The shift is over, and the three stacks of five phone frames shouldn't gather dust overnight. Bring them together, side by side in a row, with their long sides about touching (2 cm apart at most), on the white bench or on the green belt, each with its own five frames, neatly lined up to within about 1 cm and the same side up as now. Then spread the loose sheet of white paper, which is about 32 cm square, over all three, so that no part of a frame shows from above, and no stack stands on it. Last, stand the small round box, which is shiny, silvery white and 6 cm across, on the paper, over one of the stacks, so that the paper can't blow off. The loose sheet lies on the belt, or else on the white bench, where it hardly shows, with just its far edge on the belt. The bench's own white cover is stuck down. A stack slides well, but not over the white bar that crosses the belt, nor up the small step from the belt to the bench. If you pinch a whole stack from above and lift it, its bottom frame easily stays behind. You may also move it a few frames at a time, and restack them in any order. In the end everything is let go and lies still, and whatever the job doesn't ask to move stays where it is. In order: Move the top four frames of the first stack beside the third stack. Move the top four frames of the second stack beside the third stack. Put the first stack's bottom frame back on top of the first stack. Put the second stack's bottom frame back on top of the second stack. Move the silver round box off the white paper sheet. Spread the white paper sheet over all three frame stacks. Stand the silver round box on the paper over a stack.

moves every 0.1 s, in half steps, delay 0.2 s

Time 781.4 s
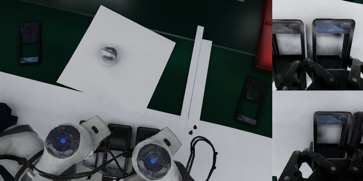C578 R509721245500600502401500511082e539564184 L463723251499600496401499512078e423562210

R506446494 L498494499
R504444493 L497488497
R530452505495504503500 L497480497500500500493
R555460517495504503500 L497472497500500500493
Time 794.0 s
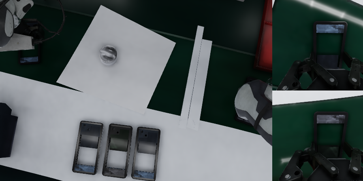C578 R601725289500600500407500536076e568582208 L405724342500600496400500492076e410588251

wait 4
R501492498 L499492496
R500484494 L500484494
R500472494 L499472491
R500462492 L499462491
R488426486500498500490 L509424478500504500490
R475392478500494500490 L518390462
R451396462498492499490 L532394437501506502490
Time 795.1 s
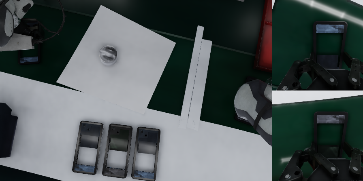C578 R600723290500600501406500535077e567581206 L405723343501600496400500492076e410586250

R431412445498492499490 L544412411501508502490
R428438434496492499490 L546442397501508504490
R424462428496494499490 L545466386500506506490
R422476428497494497490 L543478388502506507490
